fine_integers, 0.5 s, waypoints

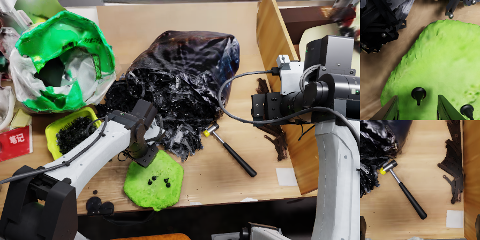R 278 -272 305, 46 -1 -89, -2 -100 0, 98. L 276 74 60, 1 -4 -100, -60 -80 2, 36. Camera 15 -33 774, 48 -3 -88, -8 -100 -2
27778,-27233,30500,30442,-335,7485,9820,27641,7372,5959,29499,-9778,363,3606

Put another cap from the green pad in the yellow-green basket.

27787,-27228,30525,30436,-330,7506,9820,26972,7718,4370,29739,-10045,-100,3570
